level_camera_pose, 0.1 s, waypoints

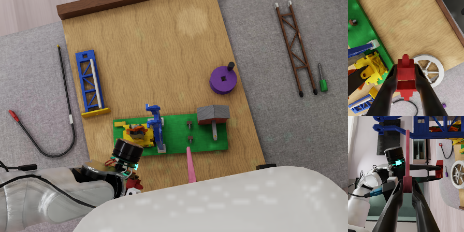R 34 604 1, -90 0 43, 0 100 0, 9. L -76 671 13, 25 97 8, -37 17 -91, 20. Camera 781, 0 98 20, 100 0 0
R508651250410500543500600500009 L481668253525597508463517409020

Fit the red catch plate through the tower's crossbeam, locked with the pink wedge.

R507652251410500543500600500000 L481668254525596508461518410000
